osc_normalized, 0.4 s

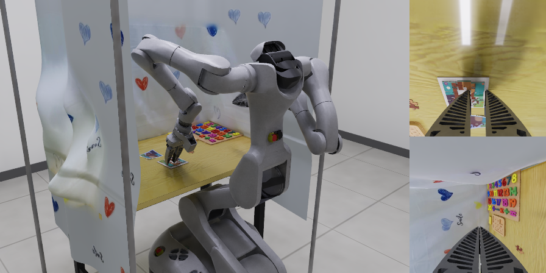R 427 -255 257, 93 -1 -37, -37 3 -93, 0. L 477 109 26, 46 1 -89, -4 100 -1, 31. Camera -1018 1156 810, 72 -60 -34, -64 -77 0

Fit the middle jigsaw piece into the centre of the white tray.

[0.000, 0.000, 0.000, 0.000, 0.000, 0.000, 1.00, -0.001, 0.001, 0.070, -0.001, 0.006, 0.002, 0.38]
